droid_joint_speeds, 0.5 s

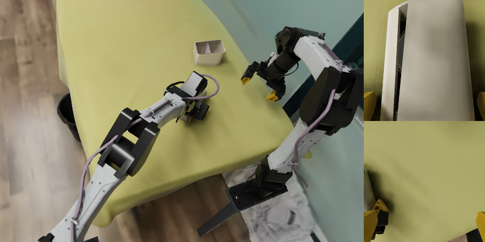R joints -26 99 85 -74 -9 22, 303 -424 139, 11 13 -99, -73 -66 -17, 93. L joints -55 151 127 -27 -3 -5, 383 -215 13, 42 -47 -78, -75 -66 0, 93. Camera -106 176 780, 45 -36 -82, -37 -91 19

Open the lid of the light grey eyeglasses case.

[0.17, 0.00, -0.07, 0.10, 0.01, 0.17, 0.15, -0.01, -0.32, -0.35, 0.04, 0.00, -0.01, 0.00]
